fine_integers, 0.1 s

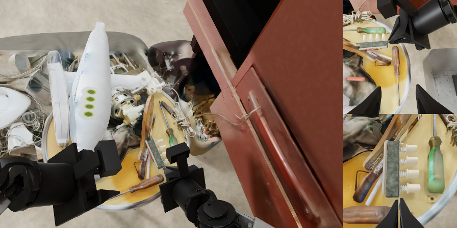R 413 -123 33, 71 3 -70, 5 -100 0, 3. L 401 17 156, -3 -71 -71, -100 5 0, 42. Camera 286 34 600, 41 -34 -85, -37 -91 19
41309,-12297,3317,-28754,-624,-12107,265,40107,1658,15631,17118,-17932,7094,4159

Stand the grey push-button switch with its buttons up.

41245,-12557,6380,-28254,-583,-13198,0,40107,1659,15625,17118,-17934,7094,4234
